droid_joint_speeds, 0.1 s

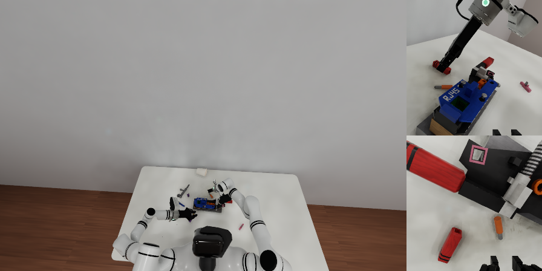R joints 75 112 -136 -26 76 48 -170, 479 -18 73, 29 23 -93, -42 90 9, 23. L joints -10 -94 118 67 -116 -55 84, 293 98 97, 21 -78 -59, -87 -43 26, 20. Camera -51 22 1338, 66 3 -75, 4 -100 0

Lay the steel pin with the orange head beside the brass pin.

[-0.01, 0.00, 0.00, -0.01, 0.00, 0.01, 0.01, 0.61, 0.00, 0.00, 0.00, 0.00, 0.00, 0.00, 0.00, 0.68]
